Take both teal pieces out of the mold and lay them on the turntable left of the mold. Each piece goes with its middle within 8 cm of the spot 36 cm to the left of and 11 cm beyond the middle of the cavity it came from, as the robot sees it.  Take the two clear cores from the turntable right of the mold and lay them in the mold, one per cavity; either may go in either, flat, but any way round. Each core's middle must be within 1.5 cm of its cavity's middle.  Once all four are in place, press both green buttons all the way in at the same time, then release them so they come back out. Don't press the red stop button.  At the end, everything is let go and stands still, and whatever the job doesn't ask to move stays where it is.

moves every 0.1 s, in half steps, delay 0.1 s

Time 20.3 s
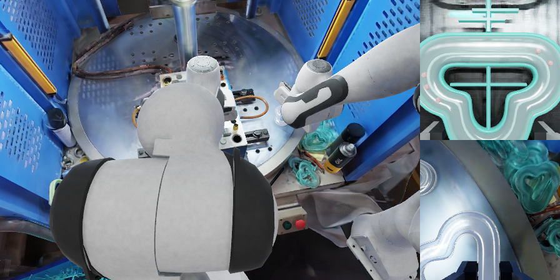C561 R576715395499600501555501416017e607579324 L494689367500600500598500520064e488570270

R508364477499496496490 L501496498500500500460
R496370474499494496490 L501486498500500500460
R487374472499494496490 L501478498
R468390471499494496490 L497458497
R453400473502494494490 L494438498
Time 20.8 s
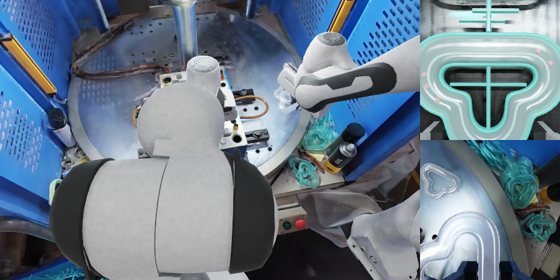C561 R573690392497600500559501419017e621570310 L494689367500600500598500521063e488570269

R430420474502494492490 L464412503
R414438473503494490490 L433390510498496499490
R399460474503494490490 L385402520499484498490
R393476476503494490490 L348424529499472498490
R388492477501494488490 L324460535499458496490
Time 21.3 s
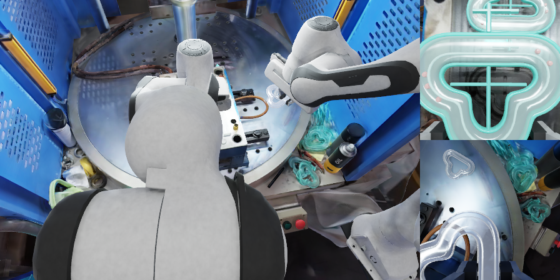C561 R557676385495600500563503422017e625568304 L485674367498600502597502526063e489568262

R385506482501496488490 L316486539499448496490
R379518487501496488490 L315502543499440496490
R374526490501496490490 L318512550497434495490
R373528490499496489490 L318518556497432497490
R371528489499496489490 L315520559497432497490
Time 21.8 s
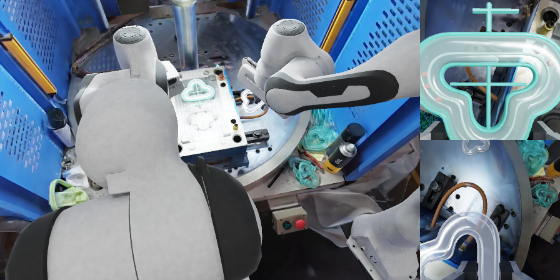C561 R535673378496600501568503427017e617570305 L452668370497600505582499557063e483569263

R367526488498498491490 L313530561496432499490
R365524486498498493490 L311538560494432498490
R371524487498500493490 L320568557494432498490
R379524489498502493490 L329596553494432500490
R394524493498504493490 L360638546494432500490
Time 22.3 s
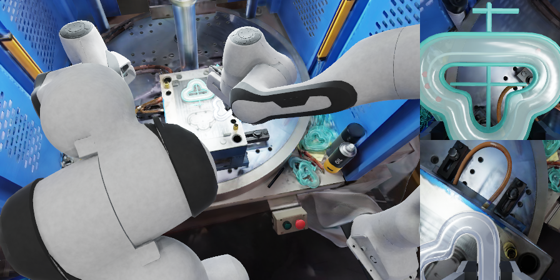C561 R513674372497600501572503430017e604574309 L420671376495600505550498587063e474574276

R408524497498504493490 L387668545496434501490
R431522503500506494490 L422692540498440501490
R450520508500506494490 L448702534500448500490
R470520511500506494490 L466690528500462500490
R484518512500506494490 L476672523500474500490
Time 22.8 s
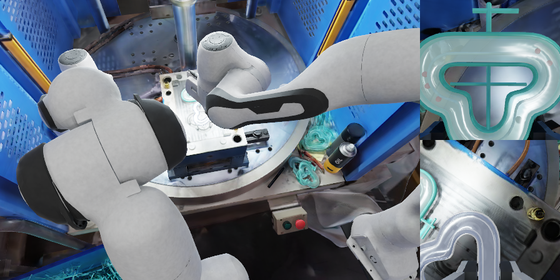C561 R499675369497600501572502431017e596579311 L406699379493600501514500599063e464586293

R492518514500506494490 L476630521500486500490
R495518513500506494490 L477596519500492500490
R495518513500506494490 L477558519
R495518513500506494490 L477534517
R495516513499506496490 L479522515
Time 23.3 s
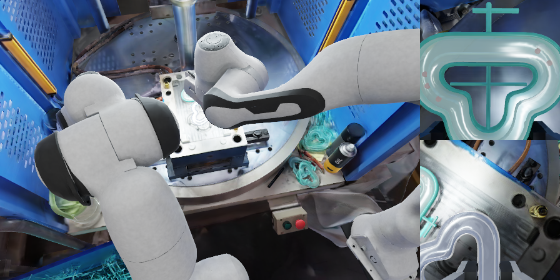C561 R498675369498600500572501430017e594580311 L406718380493600500508500600063e460596302

R495512511 L480520513
R497506510 L481522510
R500500506 L483522508
R503496503 L488520507
R504494499 L494514507
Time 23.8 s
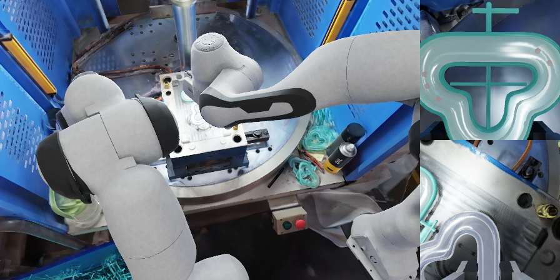C561 R497677371500600500570500428017e592582313 L404719381493600501506500600063e460597303

R505496497 L499506504
R505496497
R505496497 L501492498
R505496497 L501492496
R505496497 L502492494
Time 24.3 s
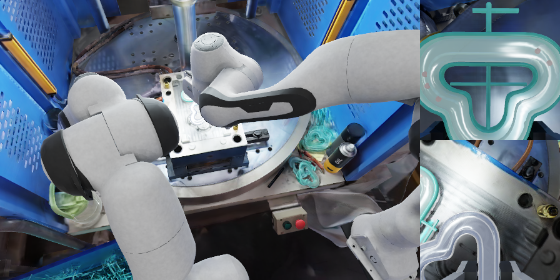C561 R497677371500600500570500429017e592582313 L403721383492600500505500600063e459600305

R505496497 L502494492
R505496497 L504494493
R505496497 L504494493
R505496497 L503494495
R505498497 L503494495
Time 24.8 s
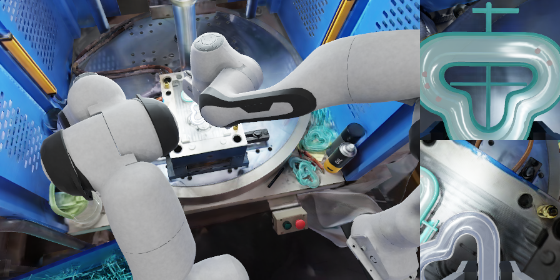C561 R497677371500600500570500429017e592582313 L403721383492600500506500600063e459600305

R505500497 L503494495
R505502497 L503496495
R505502497 L503498495
R504502499 L503500495
L503502497
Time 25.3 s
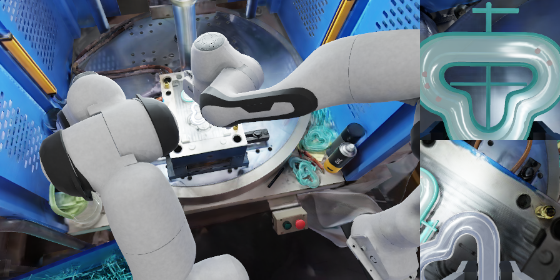C561 R497677371500600500570500429017e593581313 L403720382493600500506500600063e459599305

hold
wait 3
R497514503 L499514504
R497528505 L498526506
R494540507 L496538507
R492548508 L496548509
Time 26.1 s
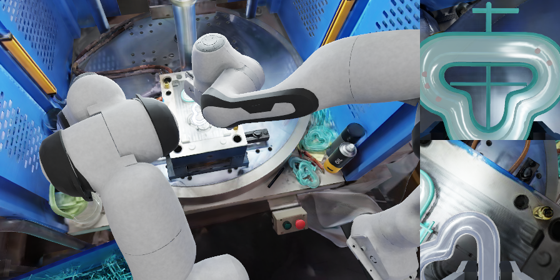C561 R498678370500600500570499429017e593581313 L403721381493600499506501600063e459599305

R489550510 L493554513
R487552511 L493556513
R484550512 L492552514
R482546512 L490546516
R485542511 L490540516
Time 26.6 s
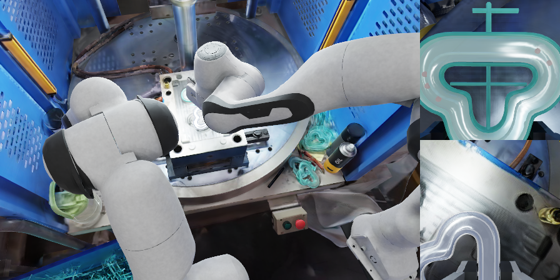C561 R499683370501600500570499429017e592582313 L404727380493600499506501600063e459602306

R488538507 L490536516
R488530507e477516500 L490530516
R488524507e478514498 L489526518
R485518509 L489524518
R482516506 L489522518
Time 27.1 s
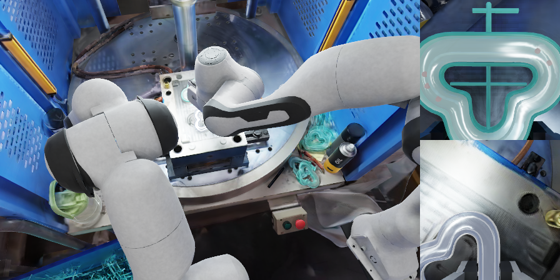C561 R500686370501600500570499428017e591583313 L404729380493600499506502600063e458603307

R481516503 L489520518504500501516
R481518503 L489520518504500501516
R483516504498498501519 L490518516502500501516
R486512505498498501519 L493514513
R488504507499498502518 L494506509
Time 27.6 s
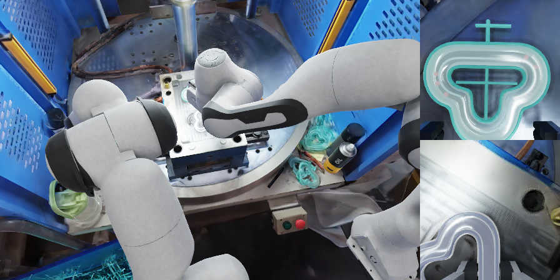C561 R499688370501600500570500428017e589583313 L404730381493600500506500600079e458604308

R490498508 L497498505
R493494504 L499486502
R496492501 L502476499
R498482499 L503462497
R498476499 L506448493
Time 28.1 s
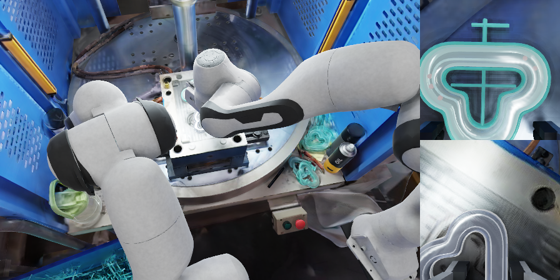C561 R497688371500600501570501429034e588584313 L402731383493600501506500600078e457606309

R507460504 L506416491498502499500
R514446508 L508386486497504497500
R548432531 L511350482497514497500
R580422552497502495500 L512326476495520497500
R616428578497510497500 L520316472495532497500
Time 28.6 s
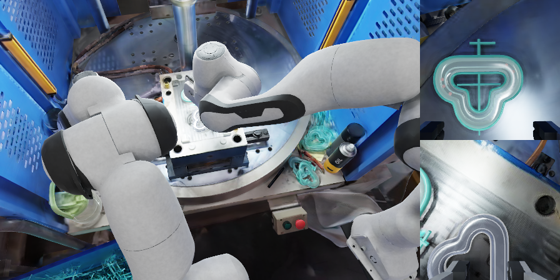C561 R498684375499600502570502429034e590584313 L401719386493600503510498599078e459600305

R641440594495516497500 L529316468492542498500
R656460600494522498509 L550330474492550498500
R661476598494528498509 L570344479492556498500
R658486591494532498515 L598372488492560500500
R653490587494532498510 L617394495491560502500
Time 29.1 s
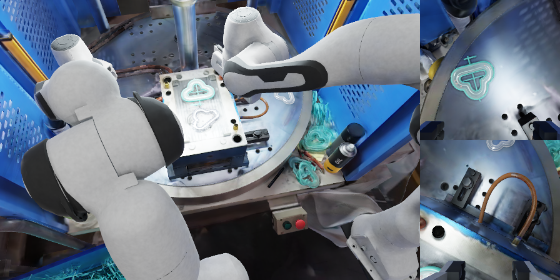C561 R520676397500600502561502421044e597580317 L406688389496600505538496593078e464587295

R649490586494532500515 L637428505491562502500
R647488586494532500509 L648454510489562503500
R645494587496534501515 L654476511489562503500
R642500589496534501510 L654490513488562505500
R635528587494534500514 L649494514490562506500
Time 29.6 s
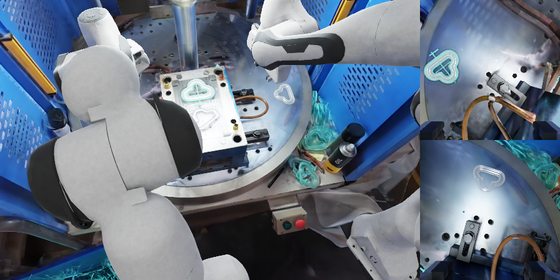C561 R546676419500600503543502410066e603580323 L431677398501600506570495571078e470582291

R624554588494534500508 L645496515490562508500
R602598578494532500506 L641498516490562508500
R578632572496532499500 L639498522490560508500
R549662552499528498500e450576574 L635500529490552508500
R526678534499526498500 L629502536491544510500
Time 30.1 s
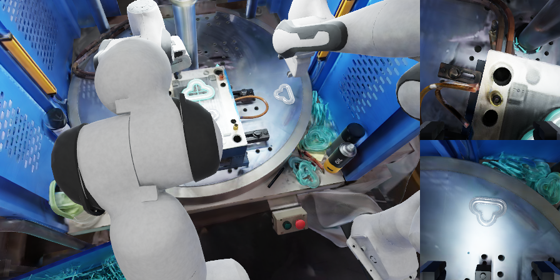C561 R567685433499600501524501403077e604583330 L458677405503600504591495541078e476582293

R508670519499518498500 L615504536491532510500
R499654510499512498500 L601506532491524510500
R496610507498506499500 L569504522494514509500
R494574507 L542502513494506509500
R494536507 L514500502493502511500
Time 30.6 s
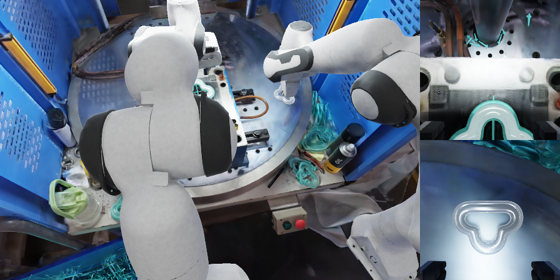C561 R571717436502600501513500401077e594598341 L484677413504600503598495520078e481586299

R497510505498502506500 L498496493493500511500
R497498503498502506500 L492496490493498511500
R498496501498502506500 L493494488495498511500
R498498499497502505500 L493496486495498511500
R499498498497502505500 L493496486495498511500
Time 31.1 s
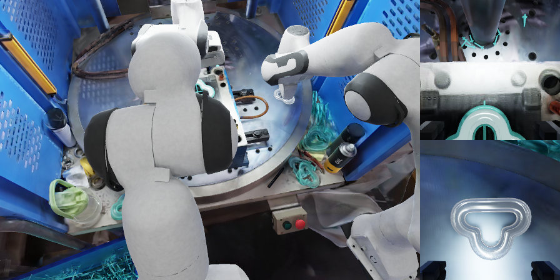C561 R570720437502600501513501401077e592601343 L485678415505600502598495519078e481588300

L497496487496498509500
R501496498 L501494490496498507500
R501494496 L502494492
R499494496 L502494494
R498494493 L499494496
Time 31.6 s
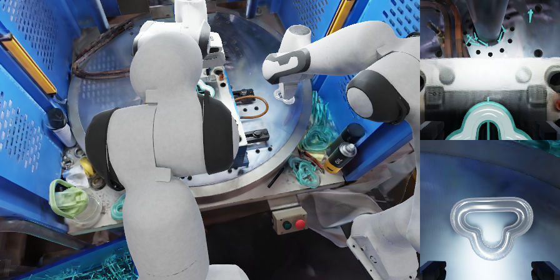C561 R570721437500600500512500401077e594601344 L485678414500600500598500520078e482588300

R498494493 L497496495
R500494494 L497496495
R503496495 L499496496
R503498495 L499498496
R504500493 L501500496
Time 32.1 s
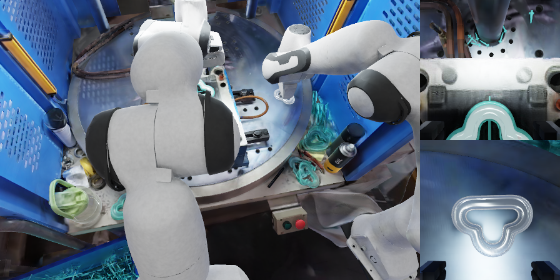C561 R570720437500600500512500401077e594601344 L484677414499600500598501520078e482587300

R503500495 L501502496
R505500495 L501502496
R505500497 L501502496
R505500497 L501502496
R502500499
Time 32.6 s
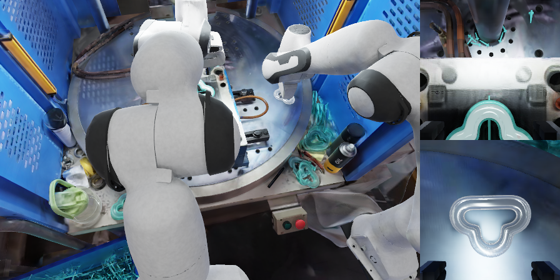C561 R570720437500600500512500401077e594601344 L484677413499600500598501520078e482587300

R502498499
hold
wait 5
R499514502 L498516506
R499528502501498498500 L499528510
R498540501501496498500 L498538514
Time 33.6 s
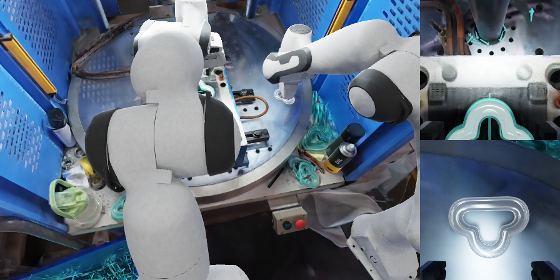C561 R570720436500600499512499401077e594601344 L484677413499600499598501520078e482587300

R497548503 L499546518
R494554507 L501550521
R493556511 L501550521
R490554514 L501546519
R490552516 L500542516
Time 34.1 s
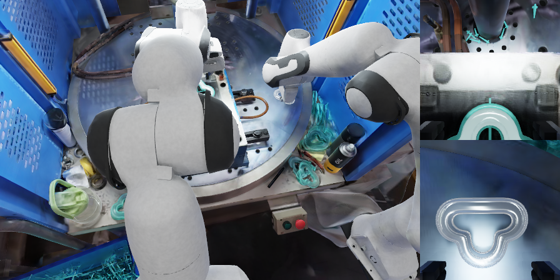C561 R571724435501600498514498401077e594602344 L484682413500600499598501520078e482588301

R492546516 L499536510
R492542514505500503500 L499532504
R492536516505500505500 L500524506
R492530516505502505500 L500520508
R492526516503502505500 L499514510
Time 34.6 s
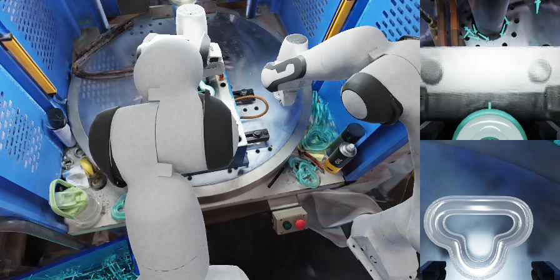C561 R571728434502600498515498401077e592604345 L484687412500600499598500520078e482589302

R492524516503502505500 L499512512
R492524516503502505500 L499510512
R492524516503502505500 L499510512
R492522516 L499512510
R494516515 L499510510
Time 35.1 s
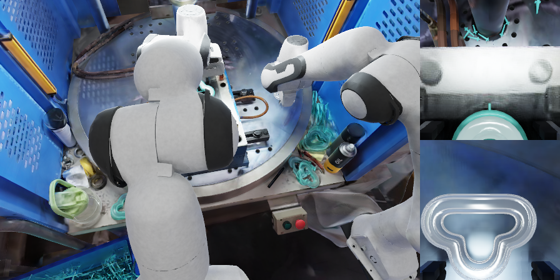C561 R571730434501600499514499401077e593605346 L484687412500600500598500520078e482589302

R493510513 L500508508
R494502509 L500504508
R495498505 L500498508
R498496501 L500496506
R501496498 L500498506
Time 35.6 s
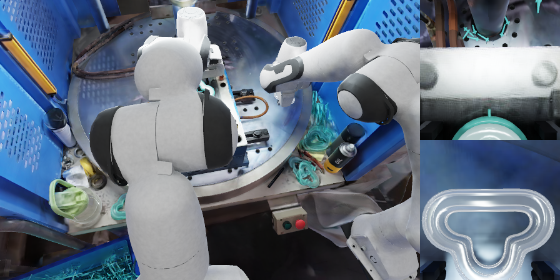C561 R570732436500600500514500401077e592607348 L484689413499600500598501519078e482590303

R501498496 L501498504
R503498497
R503498497
R503498497
R503498497
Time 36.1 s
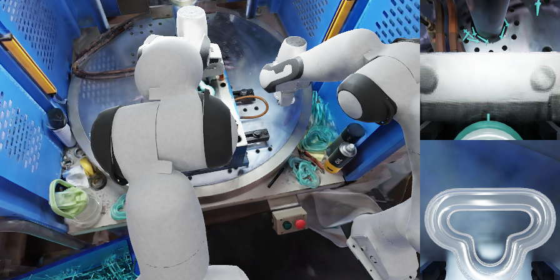C561 R570732437500600500514500401077e592607348 L484689414500600500598500520078e482591303

R503498497
R503498497
R501498496
R502498494
R502498494500500500487 L501498498500500500494
R502498494500500500487 L501498498500500500494
R502498494500500500479 L501498498500500500495
R501498496500500500491
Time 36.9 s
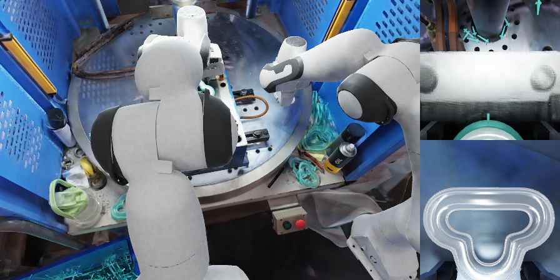C561 R570732437500600500514500401056e592607348 L484689414499600500598501520069e482591304

R501496496500500500460
R501496496500500500460
R501496496500500500460 L501498498500500500496
R501496496500500500460
R501490496 L501498498500500500494
